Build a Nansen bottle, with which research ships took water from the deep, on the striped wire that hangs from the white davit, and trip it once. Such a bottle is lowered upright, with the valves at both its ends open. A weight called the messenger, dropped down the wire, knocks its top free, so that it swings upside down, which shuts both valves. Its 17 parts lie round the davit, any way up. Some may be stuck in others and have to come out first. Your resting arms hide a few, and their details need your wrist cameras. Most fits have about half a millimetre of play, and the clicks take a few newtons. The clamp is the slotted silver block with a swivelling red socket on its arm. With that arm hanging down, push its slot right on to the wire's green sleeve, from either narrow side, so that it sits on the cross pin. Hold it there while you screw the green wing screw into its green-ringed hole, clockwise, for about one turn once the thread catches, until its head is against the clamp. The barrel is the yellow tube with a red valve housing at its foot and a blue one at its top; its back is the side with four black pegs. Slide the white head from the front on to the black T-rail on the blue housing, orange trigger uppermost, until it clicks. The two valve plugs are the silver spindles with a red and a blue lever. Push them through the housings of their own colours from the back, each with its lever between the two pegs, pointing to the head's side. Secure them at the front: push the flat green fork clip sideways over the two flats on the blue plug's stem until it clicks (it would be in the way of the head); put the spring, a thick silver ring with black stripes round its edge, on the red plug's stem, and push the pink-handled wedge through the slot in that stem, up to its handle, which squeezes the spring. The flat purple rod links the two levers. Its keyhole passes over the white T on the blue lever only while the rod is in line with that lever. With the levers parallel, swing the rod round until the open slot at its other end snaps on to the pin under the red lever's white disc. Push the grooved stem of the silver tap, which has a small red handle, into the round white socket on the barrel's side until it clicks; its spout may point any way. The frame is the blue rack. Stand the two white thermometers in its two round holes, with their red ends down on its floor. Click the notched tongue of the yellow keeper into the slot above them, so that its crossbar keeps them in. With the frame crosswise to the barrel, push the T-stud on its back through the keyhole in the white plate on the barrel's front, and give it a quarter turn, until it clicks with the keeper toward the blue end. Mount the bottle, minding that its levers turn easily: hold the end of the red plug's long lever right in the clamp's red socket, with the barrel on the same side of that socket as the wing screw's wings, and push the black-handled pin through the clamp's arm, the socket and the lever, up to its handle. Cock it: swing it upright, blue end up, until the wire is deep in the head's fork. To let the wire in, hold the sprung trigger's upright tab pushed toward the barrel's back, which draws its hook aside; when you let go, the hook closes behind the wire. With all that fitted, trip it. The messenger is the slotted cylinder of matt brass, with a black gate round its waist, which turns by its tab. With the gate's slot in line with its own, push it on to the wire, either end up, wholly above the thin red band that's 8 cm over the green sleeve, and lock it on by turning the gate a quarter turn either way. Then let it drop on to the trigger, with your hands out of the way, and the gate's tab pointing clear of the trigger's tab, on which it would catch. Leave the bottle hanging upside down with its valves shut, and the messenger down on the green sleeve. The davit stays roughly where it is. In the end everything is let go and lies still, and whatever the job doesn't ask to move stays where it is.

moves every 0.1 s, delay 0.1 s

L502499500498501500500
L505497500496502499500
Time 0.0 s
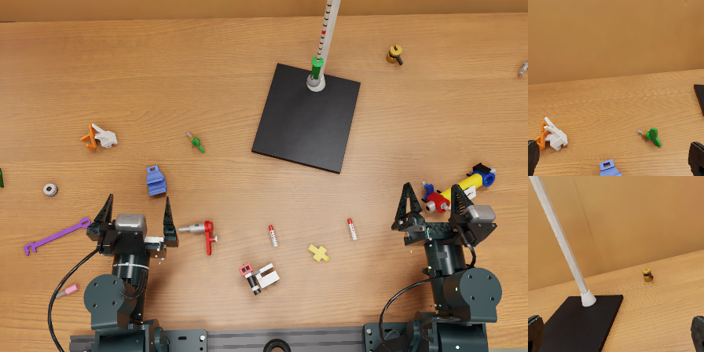C571 R572679308496499600596527504093 L447685306502508600599510497093

L509498500493504499500
L513492499492505499500
L518487499490507499500
L520487500488508499500
L521488500486509499500
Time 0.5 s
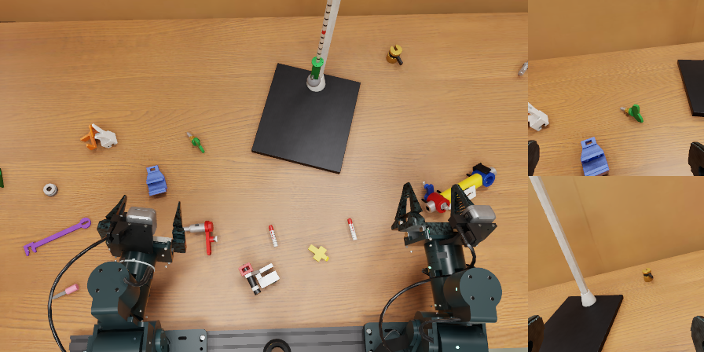C571 R572679308496499600596527504093 L454689306512527595599507486093

L523489500484509500500
L524488499484509500500
L524488500485509501500
L523488500485508502500
L524488500485509503500
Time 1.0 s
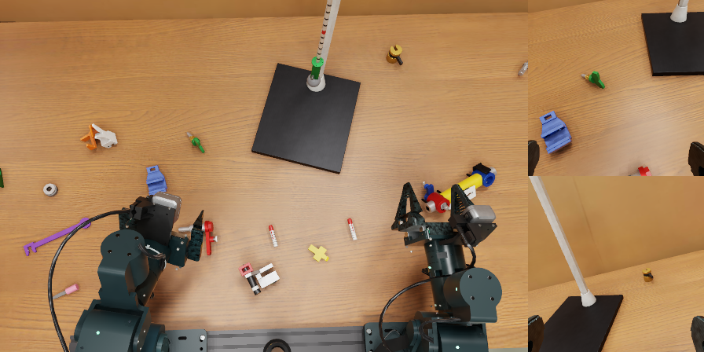C571 R572679308496499600596527504093 L465692303525555580595503468093

L524488500486509504500
L524487500487509504500
L525488500487508505500
L526489500487508506500
L526491499487508507475
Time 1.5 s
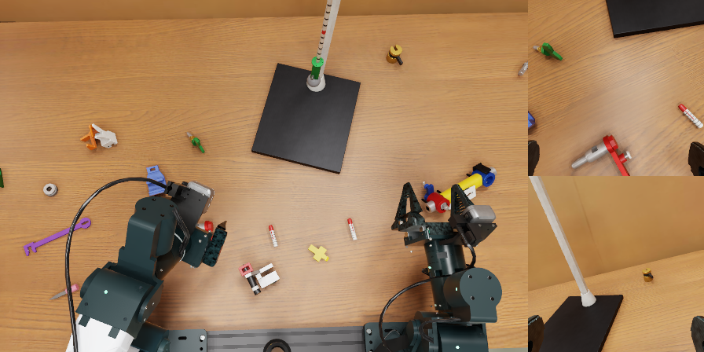C571 R572679308496499600596527504093 L476693300531577556588500452093

L525492499487508508475
L525493498487508508489
L526493498488509509500
L526495497488509510500
L527494497490509510500
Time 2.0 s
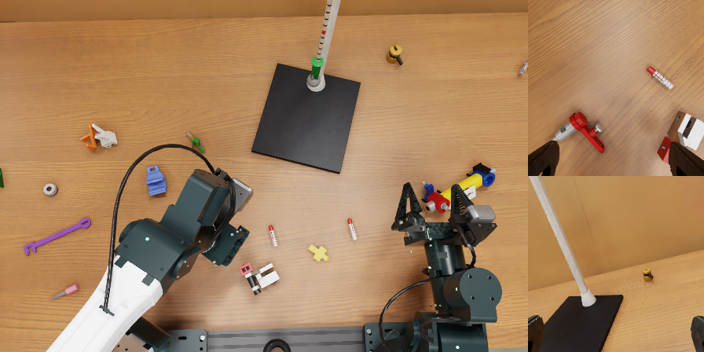C571 R572679308496499600596527504093 L486696296523593528578499438069

L527496496490509511500
L527498495490509512500
L527499494491509512500
L527500493492509513500
L526501491492510514500
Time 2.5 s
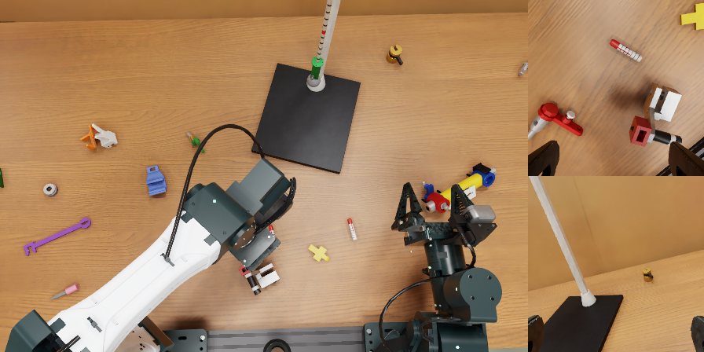C571 R572679308496499600596527504093 L496699290507600506567500425069

L526502490492510514500
L524504490493510514500
L523505490495509514500
L517503495498505509500
L514505497500504507500
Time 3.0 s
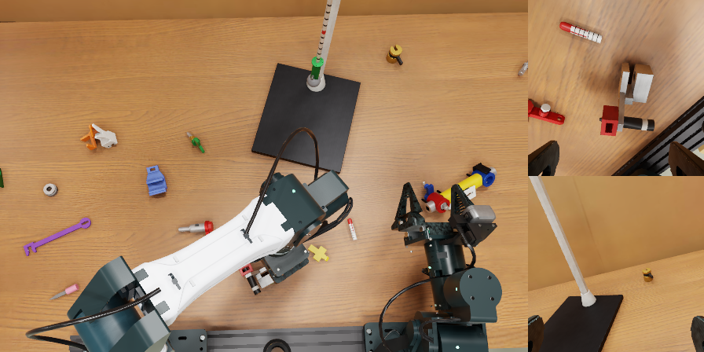C571 R572679308496499600596527504093 L504703283485599492553501415069

L511505498500503506500
L511507497499504506500
L508504499500502504500
L506503501501501503500
L505502501
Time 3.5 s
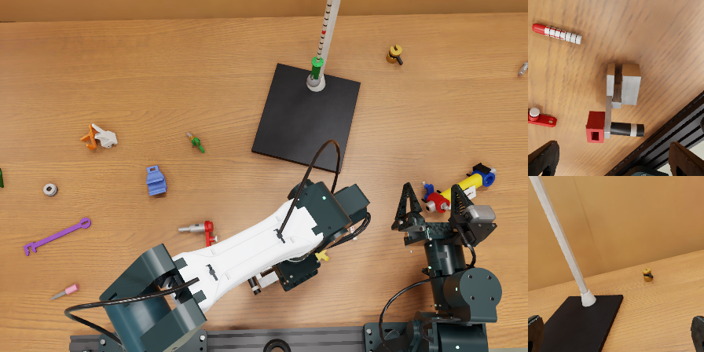C571 R572679308496499600596527504093 L506706281478597490549502413069

L505504501501501502500
L504506500501501503500
L503508500501501503500
L503505501
L503504502
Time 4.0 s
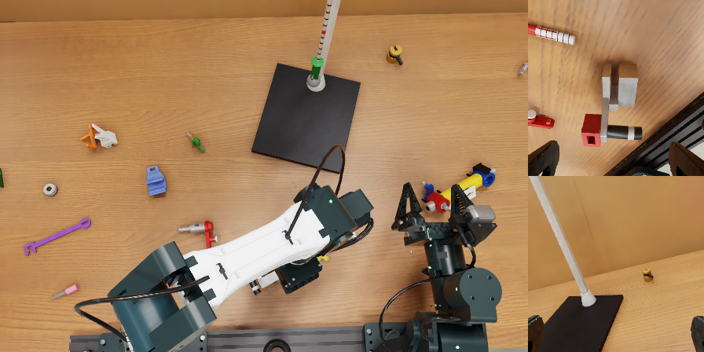C571 R572679308496499600596527504093 L506708280475596489547502412069

L503505502
L503505502
L503504502
L502503502
L503503502
L502503502
L502503502
L502503502
L502503502
L502503502
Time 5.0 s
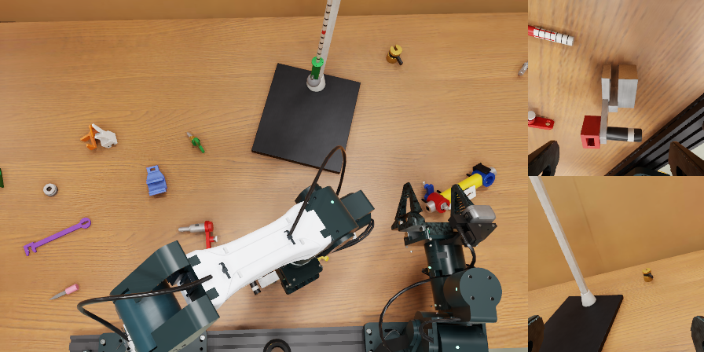C571 R572679308496499600596527504093 L506708280475596489547502412069

L502502502
L501501501
hold
L502499501
L502499501
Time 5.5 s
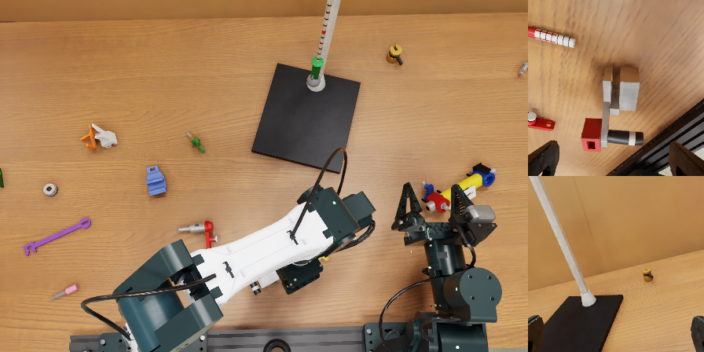C571 R572679308496499600596527504093 L506709280473596490547504412069

L502499501
L502499501
L502499501
L502499501
L502499501
L502499501
L502499501
L502499501
L501499501
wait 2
L500504501499499498500
L500510501498499498500
L496522498496499498500
L492533494494499500500
L487538491493499501500
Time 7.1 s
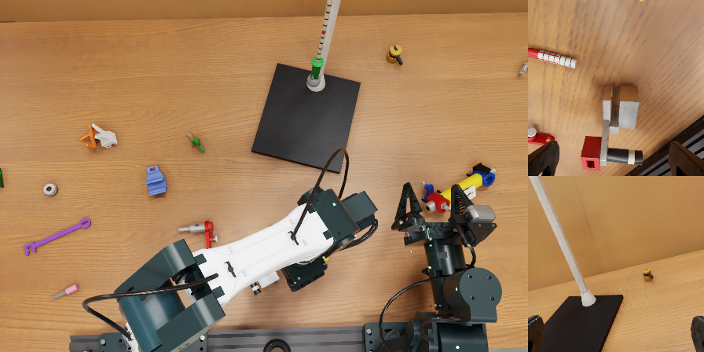C571 R572679308496499600596527504093 L509714281478597492548504412069

L486534490493499501500
L487524491493500501500
L488519492494500501500
L489518492494500501500
L488516492494499502500
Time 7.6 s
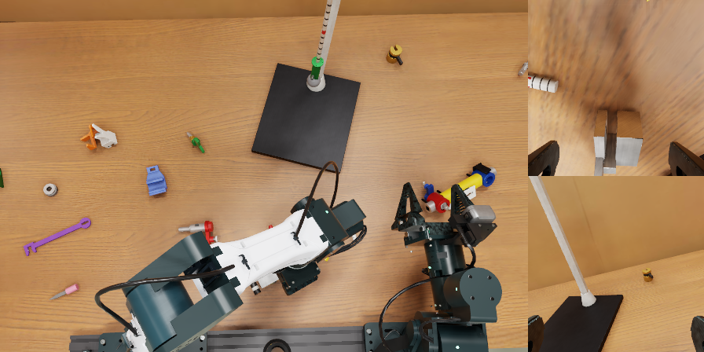C571 R572679308496499600596527504093 L508724280479597491548502412069

L488515492495499502500
L489514493496499501500
L488513493496499501500
L488513493495500502500
L488512493495500502500
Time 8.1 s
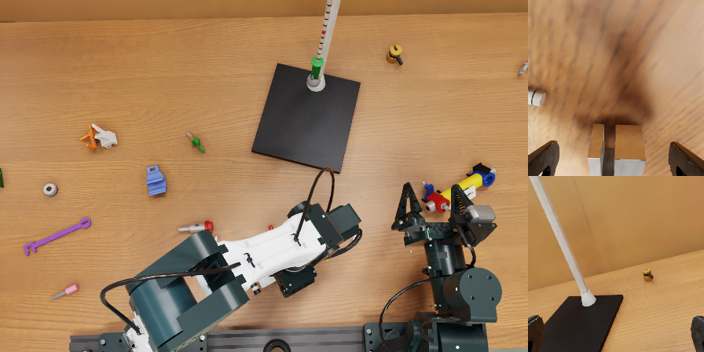C571 R572679308496499600596527504093 L507728279478597490548502412069

L489512494496500502500
L489509494496499502500
L490507494496499502500
L490505494496499502500
L490505495496500501500
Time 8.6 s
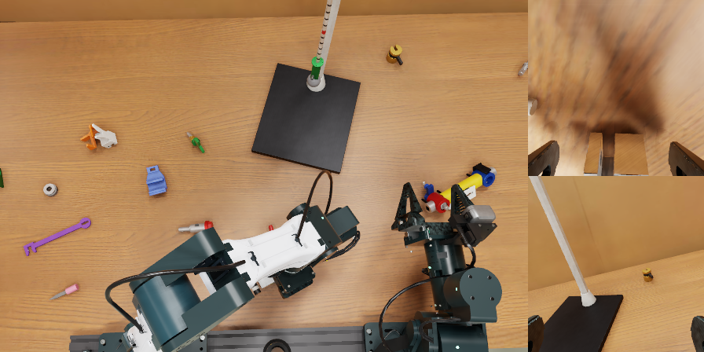C571 R572679308496499600596527504093 L506730279478597490547502412069

L490505495496500501500
L490504495496500501500
L491504495496499502500
L491504495496499501500
L491504495496499501500
L491504495496500501500
L491504495496500501500
L491504495496500501500
L491504495496499501500
L491503495496499501500
L493502496497499501500
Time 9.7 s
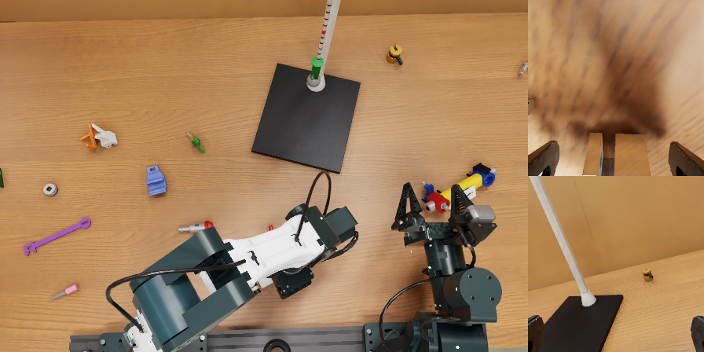C571 R572679308496499600596527504093 L505730279477597489548501412069

L494502496497500501500
L494502496497500501500
L495502496
L495502496
L495502496
L495502496
L495502496
L495502497
L497502498
L498501499
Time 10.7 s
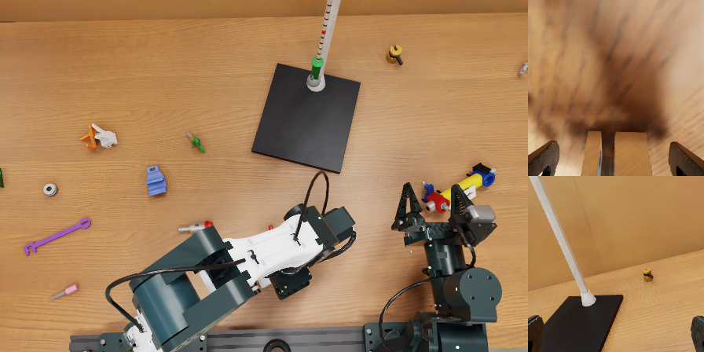C571 R572679308496499600596527504093 L504731278477597488548500412069

L498501499
L498501499
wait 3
L500500499500500500460
L500500499500500500460
L500500500500500500460
L500499500500500500465
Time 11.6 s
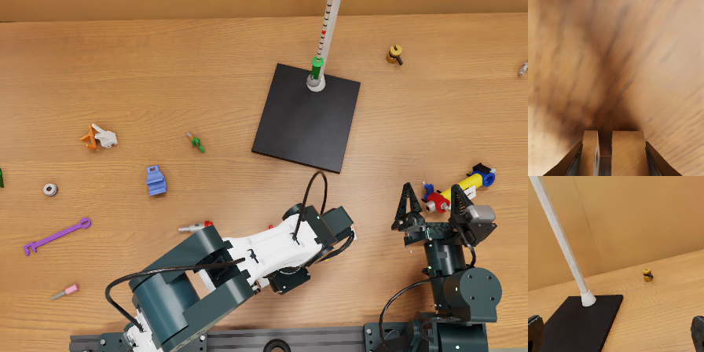C571 R572679308496499600596527504093 L504731278477596487548499412035

L500500500500500500466
L500500500500500500466
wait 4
L505491503501500498490
L510483506503500496490
L509479505502500496490
L509476505502500496490
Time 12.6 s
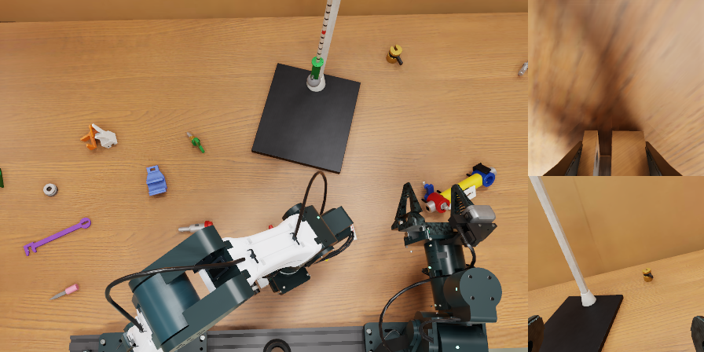C571 R572679308496499600596527504093 L503730277476596486548499412035

L509471506503498495490
L509467507504497495490
L510466509504494493490
L511467511504492491490
L509473512504488489490
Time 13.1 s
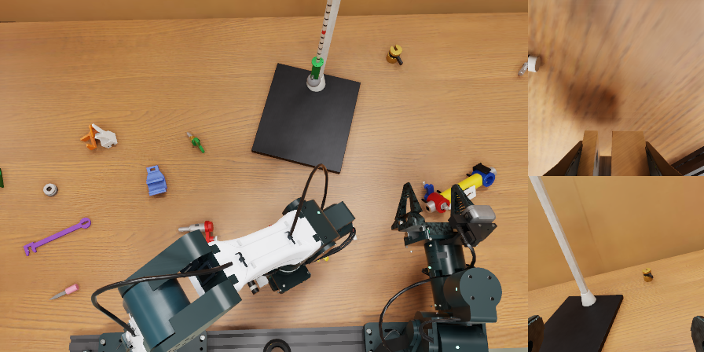C571 R572679308496499600596527504093 L503723278477596485550498414035

L508478512504485488490
R496494500501498502500 L508479514504482486490
R492489500502496504500 L508480514503480485490
R488486501502493507500 L507479515502479484490
R484483501502491510500 L508478515502478484490
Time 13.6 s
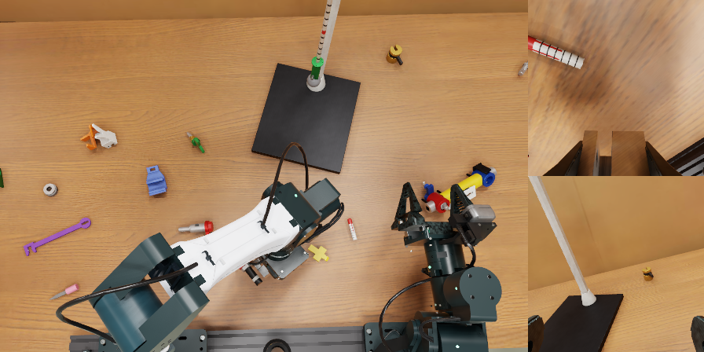C571 R571679308495499600596528505093 L504718284495599485567492426035

R477480501501488515500 L508476516503478483490
R473476501501486518500 L508475516503478483490
R470473501500484521500 L507473517502479483490
R470473501499483522500 L506472517501479483490
R468474500497482523500 L504471517501479482490
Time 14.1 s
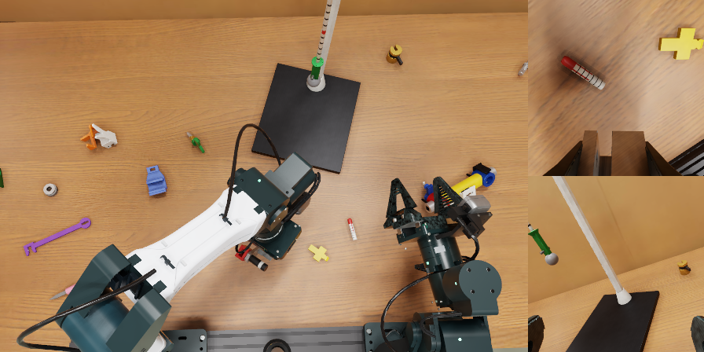C571 R563674310479498598586546519093 L506711292518598490582479446035

R467475499496482523500 L503469517502479482490
R466474499496482523500 L502467517502480481490
R467474499495482523500 L502466517502480481490
R467475498494482522460 L500465517502481481490
R467475497493482522460 L499464517502481480490
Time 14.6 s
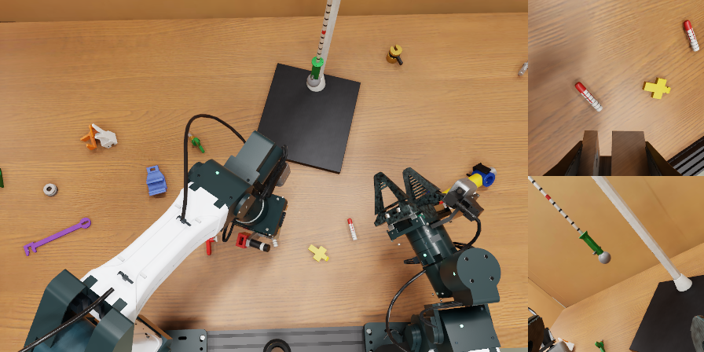C571 R551669311459497591566569531072 L505702301540592502587463468035

R466474496492481522479 L497462516502481480490
R467474496492481521500 L496461515502482480490
R467475495491481520500 L497461515502483479490
R467476494490481520500 L497462515502483478490
R467476494490481519500 L498464514502484478490
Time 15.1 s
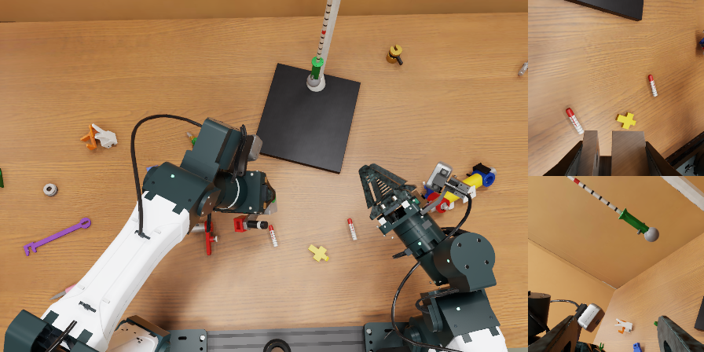C571 R540663311441495580539585534052 L501691310558579520582444487035

R467477493489481519500 L499464513502485478490
R467479492487480518500 L500465512502486477490
R467480492487480517500 L501466511502486477490
R467480491486480516500 L500466509501487476490
R466481490486480515500 L499465507500488476490
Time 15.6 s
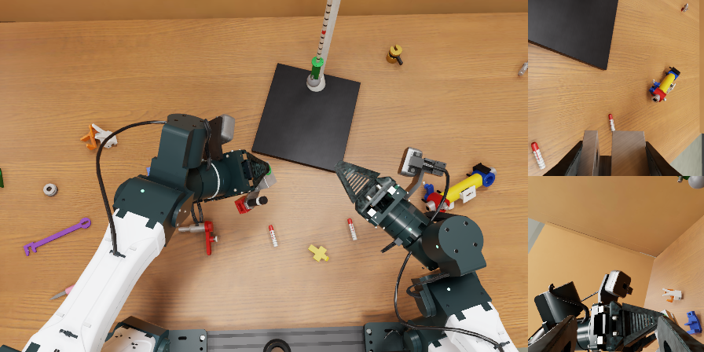C571 R528659310425494566514596524052 L500681318570560538565424497035

R467482491486481514500 L496463505500489475490
R468483492487482513500 L496461503501491474490
R471484495489486511500 L494460500501492474490
R474485499490490509500 L493460497500494474490
R482486500494494506500 L496470494498497481490
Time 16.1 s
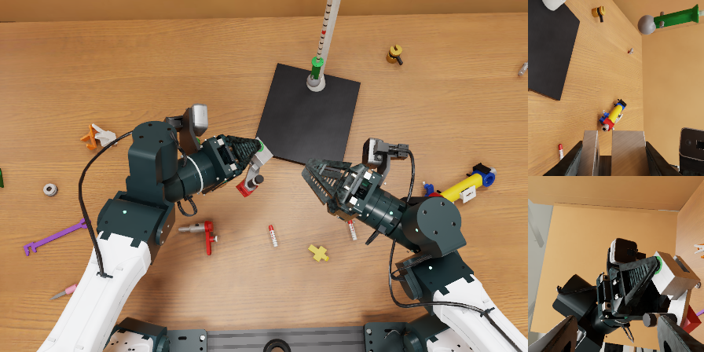C571 R516658309414494551497600507052 L497669323578533553540408499035

R486485501497496505500 L496473491498499483490
R488485501500497504500 L496473491500500484490
R488486501501498504500 L495471491502500484490
R491487501501499503500 L497476491501500488490
R494487502 L498480491500501490490
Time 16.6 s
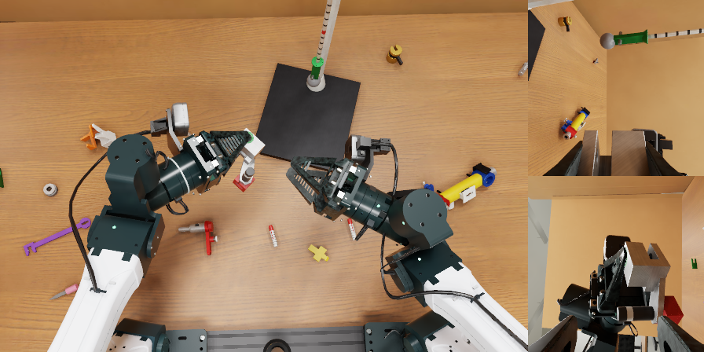C571 R511658309412494547494600502052 L494662322581518556523403499035

R495486502 L498481492501501491490
R495488502502500502500 L497480492502501491490
R494489502 L497481491502501492490
R495489502 L498483492502501493490
R496487501502499502500 L498483492503501494490
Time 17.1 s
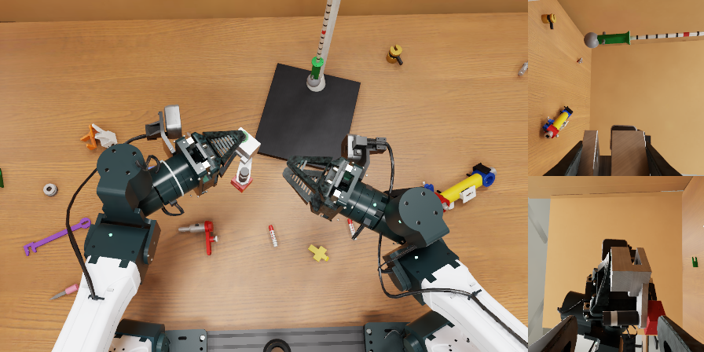C571 R510658309412494546494600502052 L493659321582511557514401499035

R497486501503499502500 L498483491503501494490
R497487500502499502500 L498484492502501495490
R497488500502499502500 L499486494502501496490
R497488500502499502500 L500488495502501497490
R497488500502499502500 L501489495502501498490
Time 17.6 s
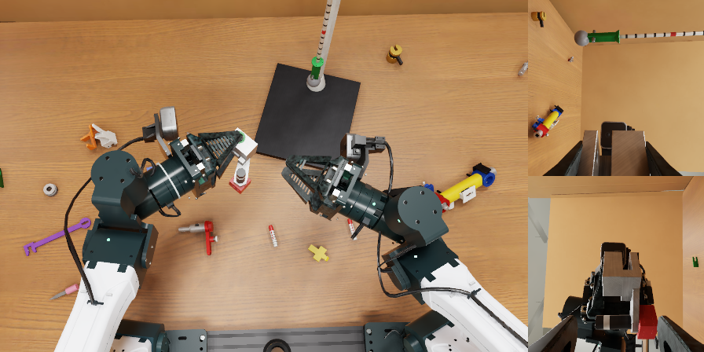C571 R510658310412494546494600502052 L492657320582507556510400499035

R497488500502499502500 L501489495502501498490
R497488500502499502500 L500489496503501498490
R497491499 L500489496503501499490
R498495499 L500490496503500499490
R499498499 L500490496
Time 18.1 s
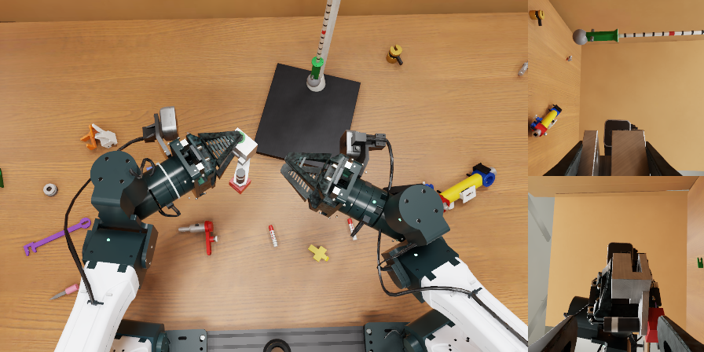C571 R510655310412492546493600503052 L492657320582507556509400499035

R499498499 L500490496
R499498499 L500490496
R499498499 L500490496
R499498499 L500491497
R499498499 L501495499
R499498499 L501497500
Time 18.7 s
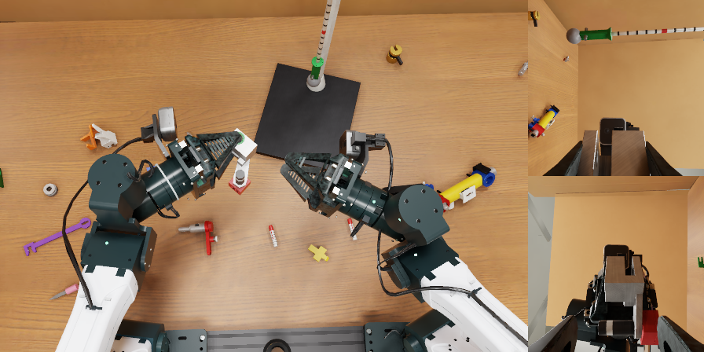C571 R509655310411492546493600503052 L492655319582505556509400497035

L501497500
L501497500
L501497500
L501497500
L501497500
L501497500
L500497500
L500497501
L500497500
L500498501
L500498501
R498500501 L500498500
R497500502 L500498500
R493502504 L500498501
R491503505
R492503506
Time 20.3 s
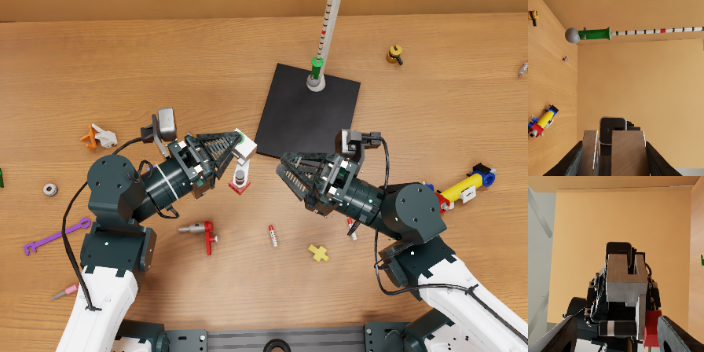C571 R507655310410491543492600504052 L492655319582505556509400497035

R494502507
R495501507499502500500
R495502507
R496502506
R496502506
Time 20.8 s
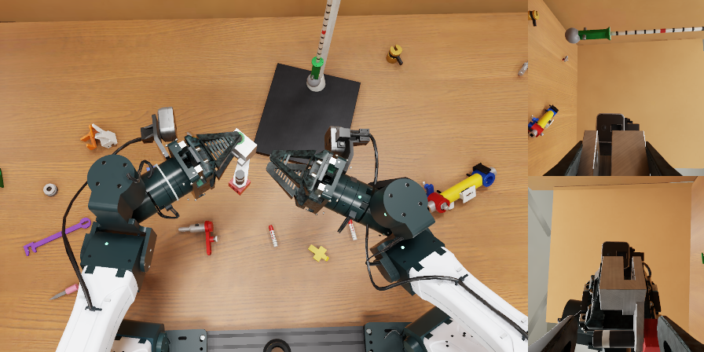C571 R504655311410492543492600503052 L492655319582505556509400497035

R497502506
R498502505
R500502505
R501501504
R501501504
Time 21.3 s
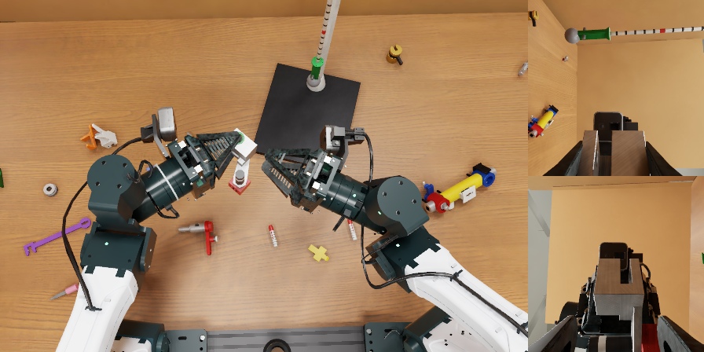C571 R502655311410492543492600503052 L492655319582505556509400497035

R501501504
R501501504
R501501504 L500498500
R502502503 L500498500
R502502503
R502502503
R501502503
R502502503
R501502503
R501502503
R501502502
R501502502
R501502502
R501502502
R501502502
R501502502
R501502501
R501502501
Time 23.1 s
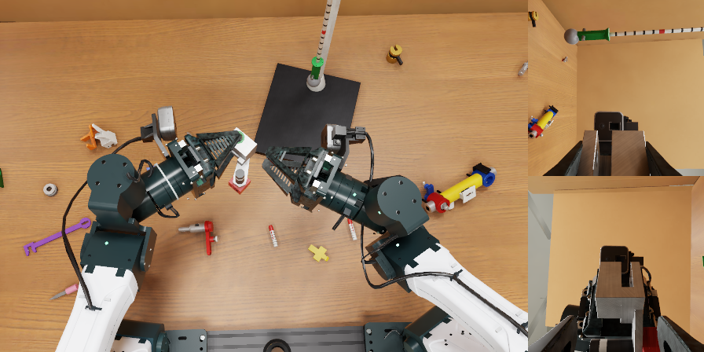C571 R503655312411492545492600503052 L492654319582505556509400496035

R500502501
R500502501
R500502501
R498502502
R497501502
R494500503
R493497504500500499500
R492497505
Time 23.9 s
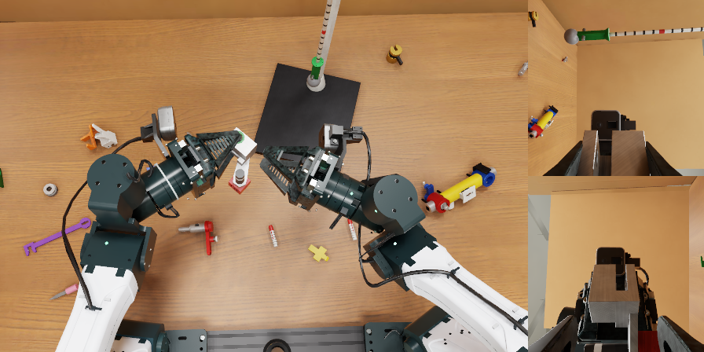C571 R501656313411493545493600502052 L492654319582505556509400496035

R495497504
R495500503
R495501503
R496501503
R498501502
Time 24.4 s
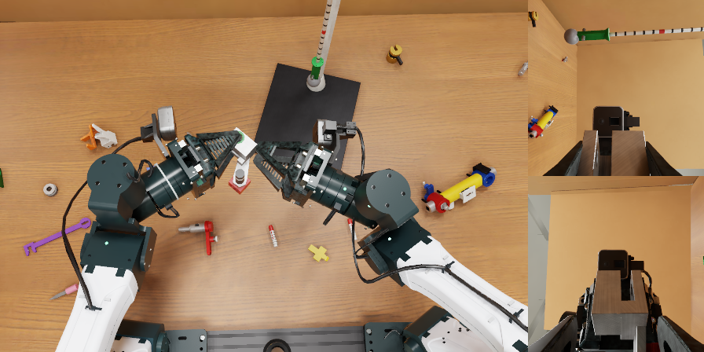C571 R499655314411493545493600502052 L492654319582505556509400496035

hold
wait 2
R498500501
R497500502
R496500502
R496501502502500499500
